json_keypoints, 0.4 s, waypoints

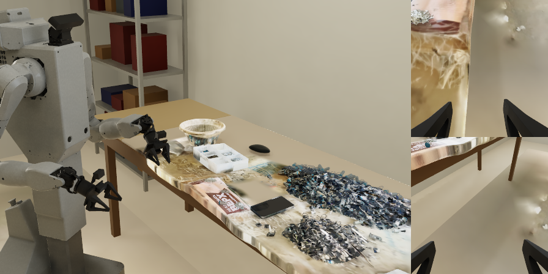R 444 -239 42, 93 3 -36, 3 -100 -2, 89. L 479 127 71, 65 -45 -61, -57 -82 0, 51. Base. Camera 1332 -1594 886, -33 88 -34, 93 36 0
{"right": {"points": [331.5, -242.7, 85.0, 442.1, -184.6, 43.1, 445.0, -293.4, 41.1]}, "left": {"points": [401.6, 181.4, 144.9, 459.1, 97.8, 71.5, 499.7, 156.6, 71.2]}, "base": [0.0, 0.0, 0.000]}

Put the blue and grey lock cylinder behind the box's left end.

{"left": {"points": [451.0, 89.6, 173.7, 463.7, -1.8, 89.0, 525.2, 34.9, 89.0]}}
